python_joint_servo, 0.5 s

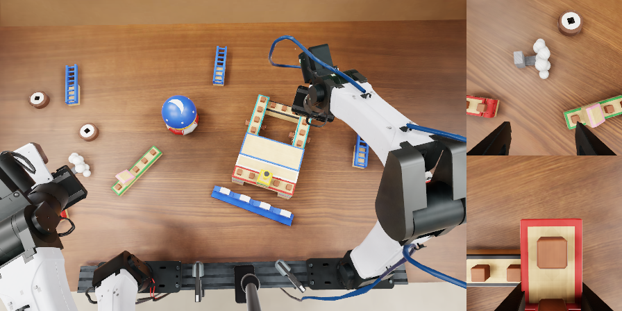R joints 13 109 77 -40 10 30, 413 -185 77, 32 -11 -94, -31 -95 0, 31. L joints 32 49 47 -53 0 1, 195 377 190, 48 30 -82, 53 -85 0, 43. Camera 61 29 780, 30 -1 -95, -2 -100 0
right.servo_j([0.232, 1.911, 1.341, -0.699, 0.174, 0.522])
right.gripper.move(0.031)
left.servo_j([0.566, 0.852, 0.813, -0.923, -0.006, 0.013])
left.gripper.move(0.043)

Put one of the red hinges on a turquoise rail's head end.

right.servo_j([0.232, 1.920, 1.329, -0.686, 0.170, 0.521])
right.gripper.move(0.000)
left.gripper.move(0.044)
